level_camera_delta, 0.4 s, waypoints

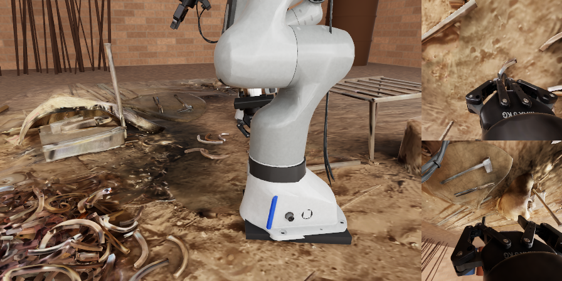R -168 -24 1381, -50 86 2, -4 0 -100, 88. L 162 364 934, 12 98 -13, -97 14 18, 10. Camera 383, 0 35 94, 100 0 0

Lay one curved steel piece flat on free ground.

L500500500500500500515
